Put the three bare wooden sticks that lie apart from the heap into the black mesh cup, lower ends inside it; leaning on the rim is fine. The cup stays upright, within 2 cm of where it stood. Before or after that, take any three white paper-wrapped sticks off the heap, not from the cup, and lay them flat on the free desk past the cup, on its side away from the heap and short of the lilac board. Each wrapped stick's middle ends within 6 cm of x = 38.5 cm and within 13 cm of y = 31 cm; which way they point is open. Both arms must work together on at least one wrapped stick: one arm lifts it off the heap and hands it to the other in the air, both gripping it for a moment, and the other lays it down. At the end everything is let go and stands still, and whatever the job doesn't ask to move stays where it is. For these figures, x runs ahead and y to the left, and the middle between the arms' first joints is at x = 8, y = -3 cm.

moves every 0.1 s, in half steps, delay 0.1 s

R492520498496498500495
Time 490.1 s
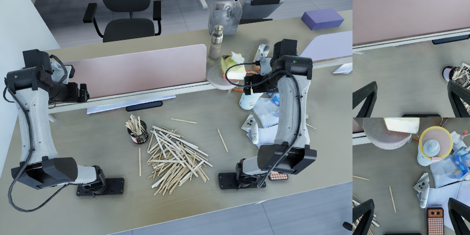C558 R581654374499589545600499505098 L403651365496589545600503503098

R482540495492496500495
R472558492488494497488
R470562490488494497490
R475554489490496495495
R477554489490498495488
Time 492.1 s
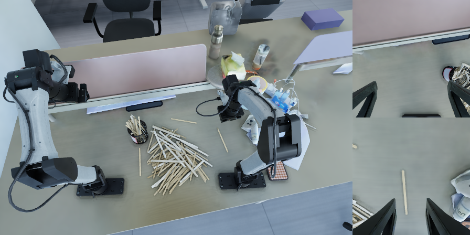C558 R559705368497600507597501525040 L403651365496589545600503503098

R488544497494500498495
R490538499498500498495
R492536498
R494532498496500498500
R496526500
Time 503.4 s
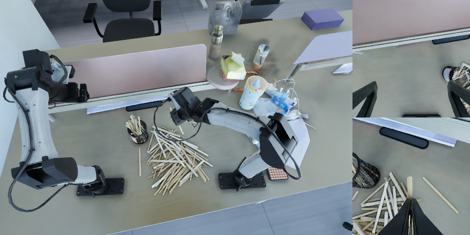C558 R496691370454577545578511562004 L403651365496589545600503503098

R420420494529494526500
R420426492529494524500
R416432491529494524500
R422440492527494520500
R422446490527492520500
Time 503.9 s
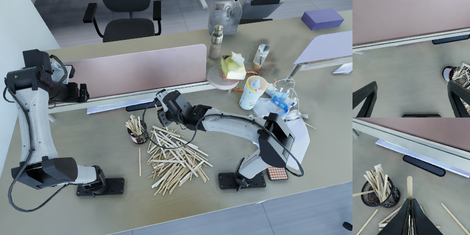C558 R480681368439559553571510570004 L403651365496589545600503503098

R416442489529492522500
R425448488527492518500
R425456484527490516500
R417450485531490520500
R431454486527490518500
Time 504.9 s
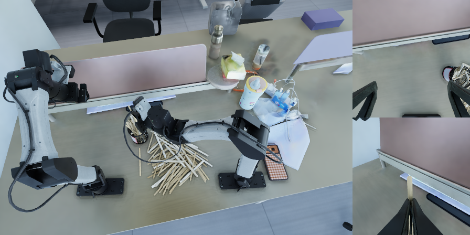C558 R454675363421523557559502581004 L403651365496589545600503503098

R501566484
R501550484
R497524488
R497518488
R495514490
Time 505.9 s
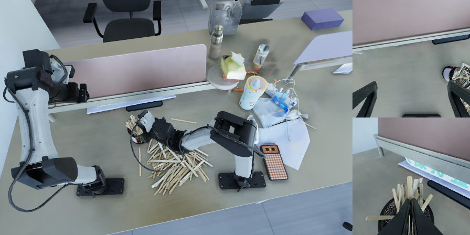C558 R456693361421524556558499581005 L403651365496589545600503503098

R495510490
R493504490
R492500492
R490494491
R490492491
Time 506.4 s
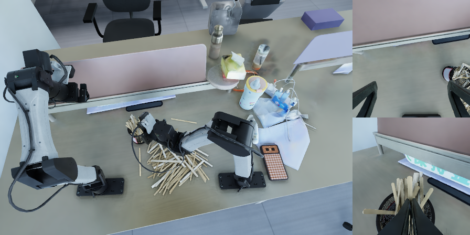C558 R456695360421524556558499581005 L403651365496589545600503503098

R490492491
R490492491
R492492496
R494492500
R496492502
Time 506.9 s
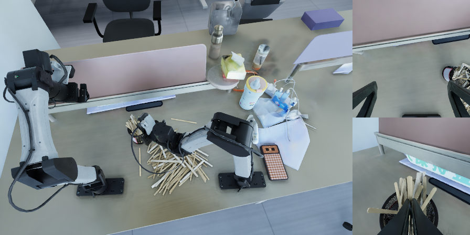C558 R456695359421524556558499582005 L403651365496589545600503503098

R496492502
R496492500
R496492500
R496492500
R496492502
R496492502
R496494502
R498496502
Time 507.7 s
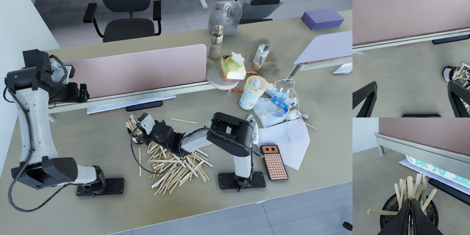C558 R456695359421523557558499581005 L403651365496589545600503503098

hold
R500498500498500502520
R500500500498500502520
R500500500500500500511
hold
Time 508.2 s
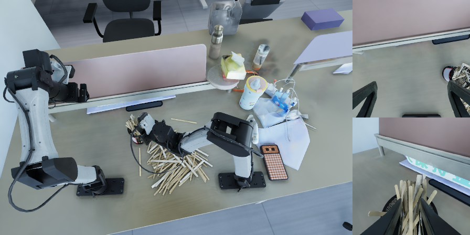C558 R455694359421523557558499581024 L403651365496589545600503503098

hold
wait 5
R508486494
R517474487
R531450484498498498500
R543424482496498498500
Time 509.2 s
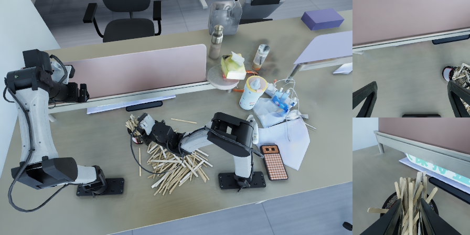C558 R456695359421526556558498582024 L403651365496589545600503503098

R551416491494496492500
R552426499491492483500
R547440519487488477500
R540436534487486477500
R538452536489482475500
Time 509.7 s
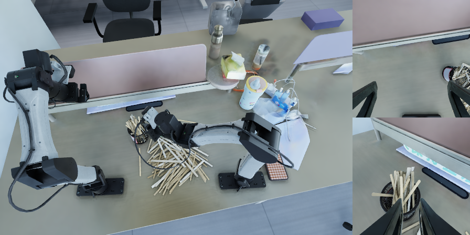C558 R467687359428546552556495582024 L403651365496589545600503503098

R538470534489478473500
R538488532488476471505
R538498532488476471505
R532516530488476469500
R532538530486476465500
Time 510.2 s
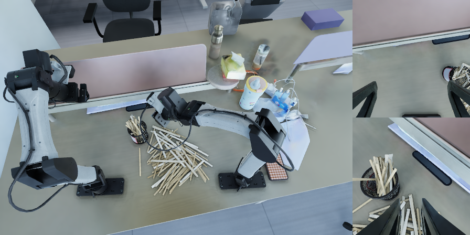C558 R477685368439568540550493587029 L403651365496589545600503503098

R532546530484476463500
R532542532484476465500
R532540532484476465500
R532542534486476465500
R532546534486476465500
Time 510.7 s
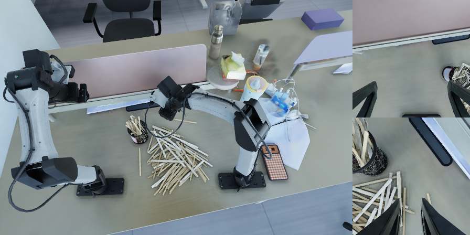C558 R485695375459588523539494592029 L403651365496589545600503503098

R532548534484476465500
R534550534484478465505
R536552536484480463505
R534554534488482465500
R530554532492484469500
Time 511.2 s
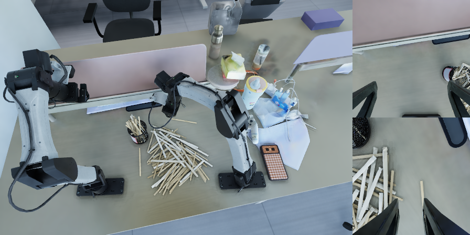C558 R492705380483598506528499596033 L403651365496589545600503503098

R529544526493486478500
R523536519495490484500
R519530513497492490500
R518530509496494492500
R518528505496494492500
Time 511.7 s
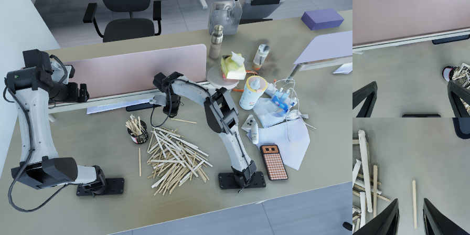C558 R494713384494600502522499598033 L403651365496589545600503503098

R518528505494496492500
R516528505496496494500
R516526505496496494500
R516524505496496494500
R516524503496498494500
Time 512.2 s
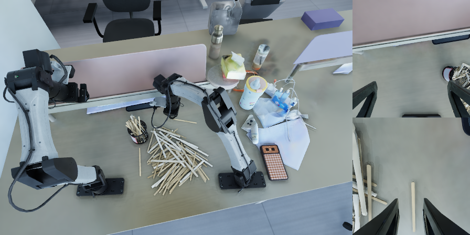C558 R495717385497600501520500598033 L403651365496589545600503503098

R516520503496498496500
R514514503
R514512501
R514512501
R514512501
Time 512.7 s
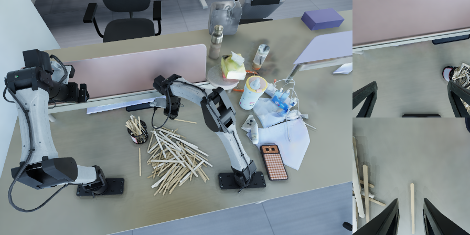C558 R495718385498600501520500598033 L403651365496589545600503503098

R512512499
R508512496
R506510494
R506508494
R504504494
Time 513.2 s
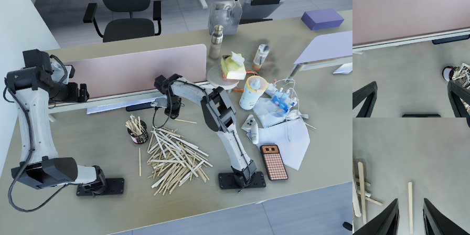C558 R497719386499600500519500598033 L403651365496589545600503503098

R502502498
hold
hold
R502512498500500498495
R504522498500502498495
R504528496500502498494
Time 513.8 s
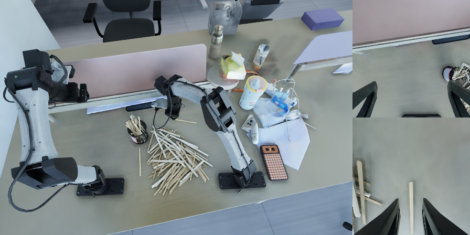C558 R497720385499600499519501598030 L403651365496589545600503503098

R504520496498502498495
R502514498500502500494
R500512500
R500514500
R500510500
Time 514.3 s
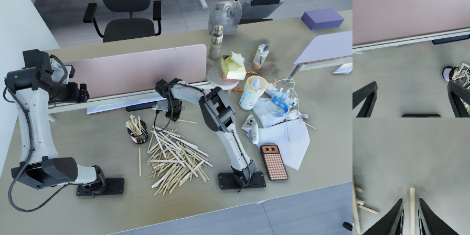C558 R498725385500600499519501598021 L403651365496589545600503503098

R500510500
R500512500
R500510500
R500506500
R500504500
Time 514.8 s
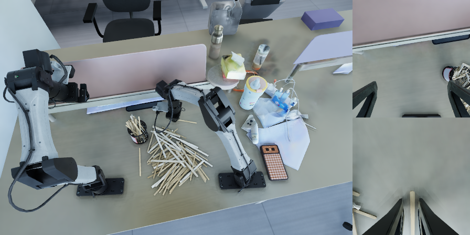C558 R497727385499600499519501598021 L403651365496589545600503503098

R500504500
R500504500
R500504500
R500504500
R500504500
R500504500498502498495
R500504500498502498495
R500504500500502500494
R498504502500502500494
R500504498498500500495
R500504498498500500495
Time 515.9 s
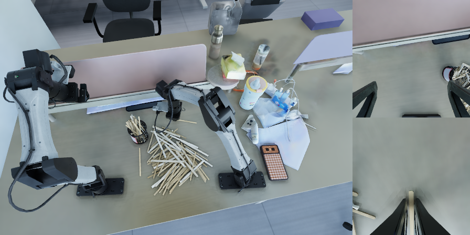C558 R498727385500600500519500598012 L403651365496589545600503503098

R500504498498500500495
R500504498498502500495
R500504498
R500504498
R500504498
R500504498498500500507
R500504498
R500504498
R500504498
R500504498
R500504498
R500504498
hold
R500492498
R500482498
R494462500
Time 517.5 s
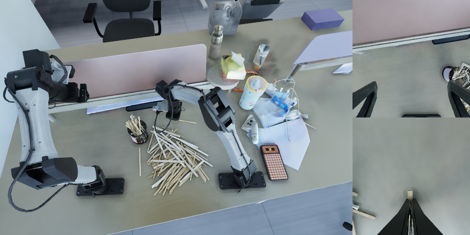C558 R498727385500600500519500598005 L403651365496589545600503503098

R490440501502500504500
R470416506507500516500
R456398506509500525500
R434380494510500539500
R415362487513500551500
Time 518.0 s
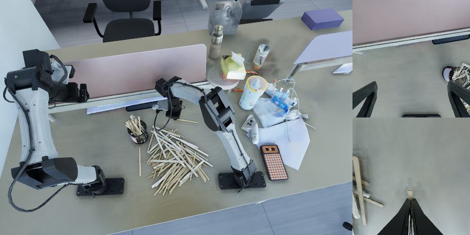C558 R498722383501600495520504598005 L403651365496589545600503503098

R429376488514500543500
R421368482513500549500
R415368475511500553500
R410360469511500561500
R412354459509498563500
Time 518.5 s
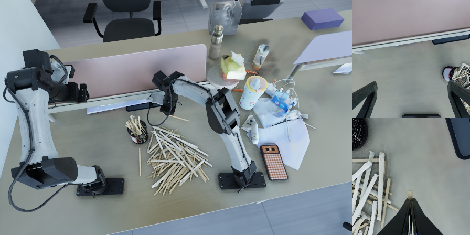C558 R486708383477597501520504598005 L403651365496589545600503503098

R421360450505498562500
R427370446503496560500
R433378442501496558500
R437380438501496558500
R443382437501496558500
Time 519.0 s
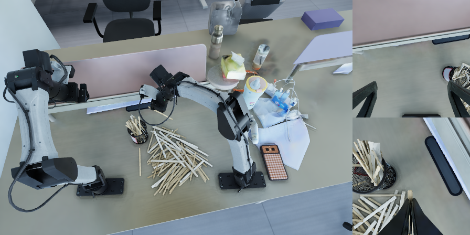C558 R470691379443582507519505598005 L403651365496589545600503503098

R447384437499496556500
R453388437499496556500
R455394437499496556500
R461402436497494554500
R464406434497494552500
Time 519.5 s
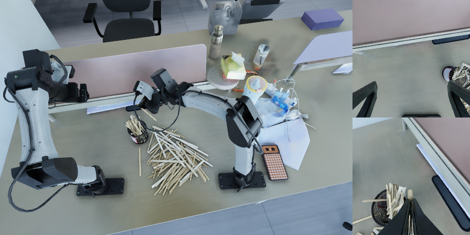C558 R458678374418556511517506598005 L403651365496589545600503503098

R469418436497494550500
R473428436495494550500
R485456443496494540500
R493478446494496532500
R505504454495496522500
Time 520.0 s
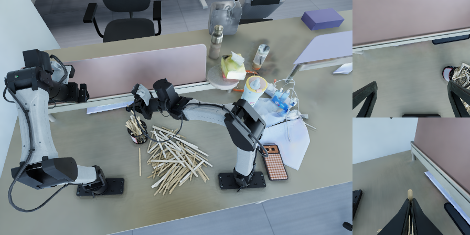C558 R450673367404528510513508599005 L403651365496589545600503503098

R510524459495496514500
R514540467496496508500
R512542471498496504500
R508542472
R503522476
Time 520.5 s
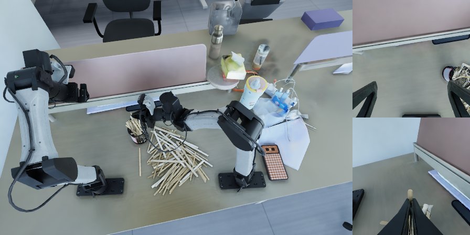C558 R453682363403521510513511599005 L403651365496589545600503503098

R501510478
R499504478500496504500
R499508478
R499508478
R499504480
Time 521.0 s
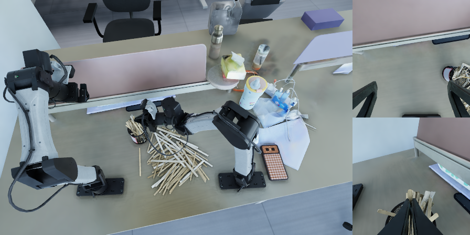C558 R454689362403522510513511599005 L403651365496589545600503503098

R499500482500496504500
R499500482500496504500
R499502480
R499496482
R497490482
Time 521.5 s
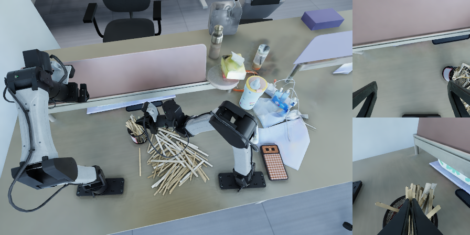C558 R455693361403522510513511599005 L403651365496589545600503503098

R495484484502496504500
R495482484502496506500
R495482484502496504500
R495484484
R497484486
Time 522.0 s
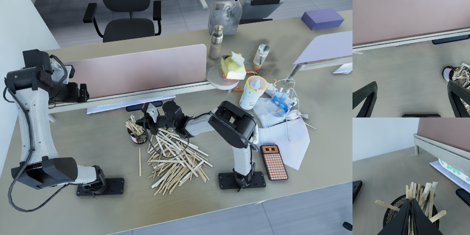C558 R455693361403521510512511599005 L403651365496589545600503503098

R499484490
R500484494
R502484496
R502484498
R500484498
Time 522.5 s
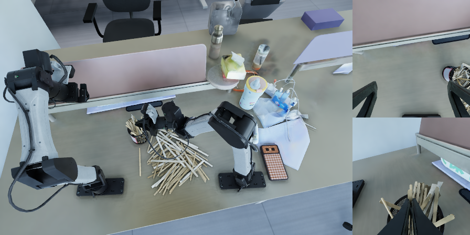C558 R454693359403522509511512599005 L403651365496589545600503503098

R500488500
R500492500
hold
R500498500500500502520
R500498502500500502520
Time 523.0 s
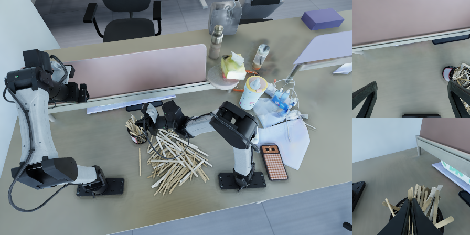C558 R454691359403521508511511599009 L403651365496589545600503503098

R500500500500500500511
hold
hold
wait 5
R512490499
R524482497
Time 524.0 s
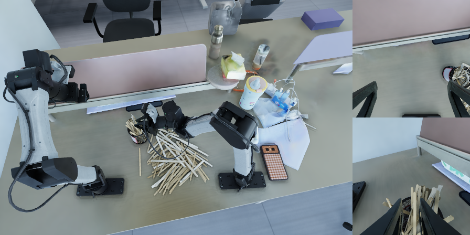C558 R455691359402521508511512599024 L403651365496589545600503503098

R535472490506494496500
R537466486510488495500
R529472482519480489500
R519478475525474485500
R506486468531466484500
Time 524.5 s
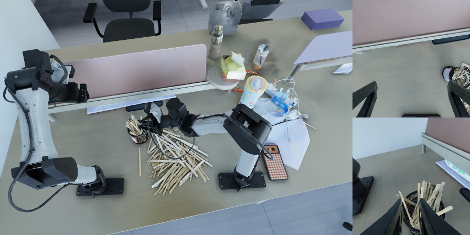C558 R461688354404528502505510599024 L403651365496589545600503503098

R494474470539462488500
R486466469542460492500
R482466467544458492500
R482474465544456492500
R480478463544454494500
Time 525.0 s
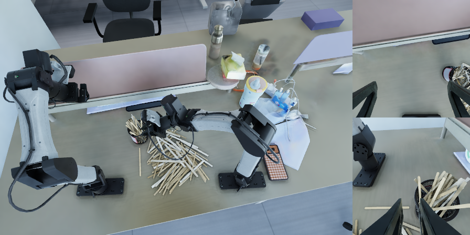C558 R463690347412545486483498599024 L403651365496589545600503503098

R480486465544454492500
R480494467542456492500
R478504471541456490505
R479520475539458486505
R479528477539458484500
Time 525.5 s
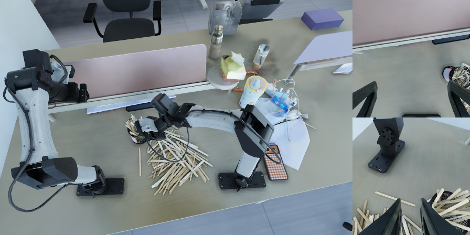C558 R462688337423558473456483588028 L403651365496589545600503503098

R479528479539460484500
R479530483539460484500
R479532485539460484500
R481534485539460482500
R481536485539460482500
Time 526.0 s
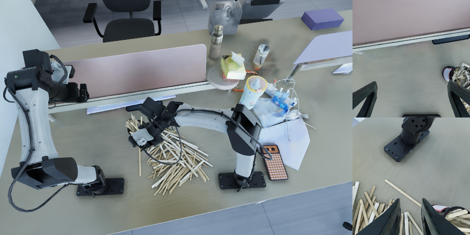C558 R461692329441574467432477569029 L403651365496589545600503503098

R481538485539458482500
R483540487537460482500
R483544487537460480500
R485546489537460480500
R485546489535460480500
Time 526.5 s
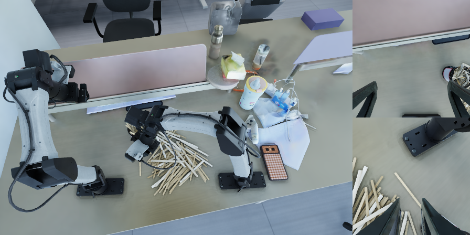C558 R460697322461587470413477544029 L403651365496589545600503503098

R486548491535460478500
R486548491535460478505
R486550491535460478505
R488552493535460478500
R488552495535460478500
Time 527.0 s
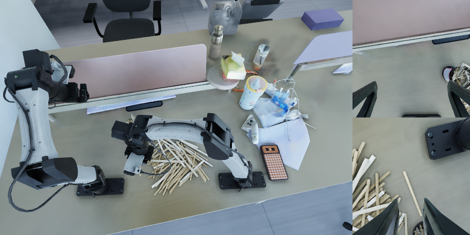C558 R459703316481596480403484517033 L403651365496589545600503503098

R490558497533462478500
R490562499531464480500
R492552506525474483500
R493548510519482487500
R493544514513488491500
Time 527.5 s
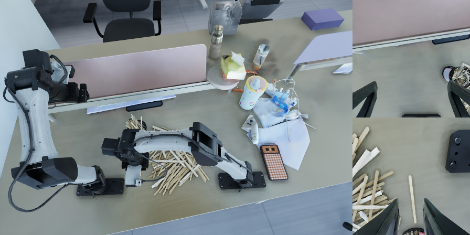C558 R458710312495600493400495494033 L403651365496589545600503503098

R493544512510490493500
R496544508508492492500
R496544504506492492500
R500548504507492490500
R504552504507492488500
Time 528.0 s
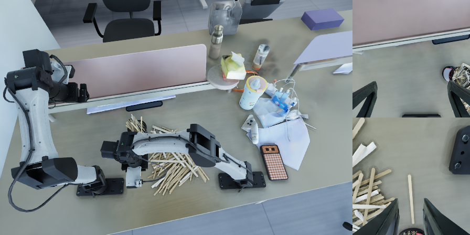C558 R457713313496600497401496491033 L403651365496589545600503503098

R504554504507492488500
R506550504505494488500
R508546504505494488500
R510542505503496488500
R510540505503496490500
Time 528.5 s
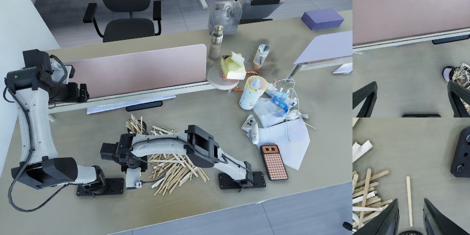C558 R457715313496600498401496489033 L403651365496589545600503503098

R510540505503496490500
R510538503503496488500
R508530502503496490500
R504518502502498494500
R498502502
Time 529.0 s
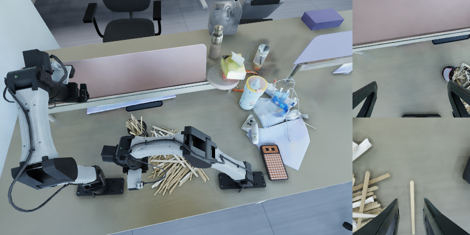C558 R458720313501600499401501488033 L403651365496589545600503503098

R496496500
R496496500
R496496500
R496496500
R496496500
R496496500
R496496500
hold
